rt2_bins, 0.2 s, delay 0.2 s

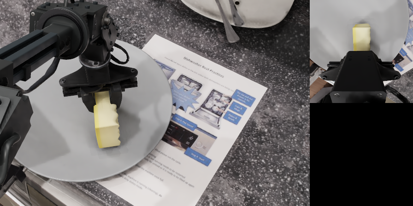R 265 94 65, -2 0 -100, 70 -71 -1, 20. Camera 21 -160 579, 45 31 -83, 56 -83 0

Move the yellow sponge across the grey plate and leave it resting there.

0 128 143 127 128 128 128 217
